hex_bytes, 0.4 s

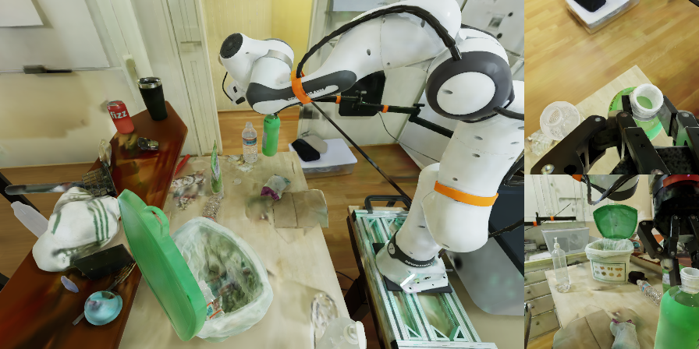R 36 441 813, 33 79 53, 86 -2 -51, 32. Camera 727, 0 68 73, 100 0 0

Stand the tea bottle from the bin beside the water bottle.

819738A1F90089E6F0FF4
